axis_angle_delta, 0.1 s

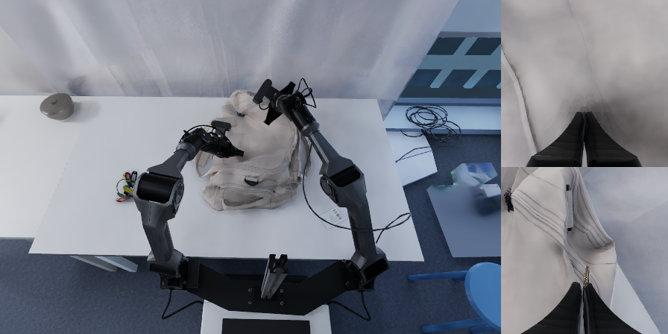R 553 -27 213, 69 18 -70, 66 -54 52, 2. L 412 124 97, 34 -44 -83, -43 -86 28, 0. Camera -148 43 945, 51 1 -86, 1 -100 -1

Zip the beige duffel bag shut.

right position: -0.9 5.2 -1.8; rotation: 0.00 -0.46 0.89 5.3; gripper: 0.0
left position: -0.9 0.0 -1.2; rotation: 0.32 0.87 -0.37 2.7
